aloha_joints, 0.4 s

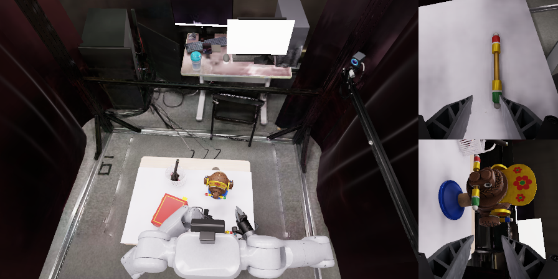R joints -73 -26 -10 -109 -16 32 -58, 281 -148 192, 91 35 -22, 25 -6 97, 32. L joints -84 62 131 -106 37 24 -59, 214 -8 85, 2 -49 -87, -99 12 -10, 32. Camera -105 -16 1518, 54 3 -84, 4 -100 -1
[-1.466, 1.080, 2.285, -1.851, 0.643, 0.420, -1.033, 0.40, -1.272, -0.462, -0.172, -1.894, -0.274, 0.553, -1.019, 0.41]

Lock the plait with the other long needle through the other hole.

[-1.484, 1.099, 2.295, -1.822, 0.627, 0.431, -1.066, 0.41, -1.272, -0.462, -0.172, -1.894, -0.274, 0.553, -1.019, 0.41]
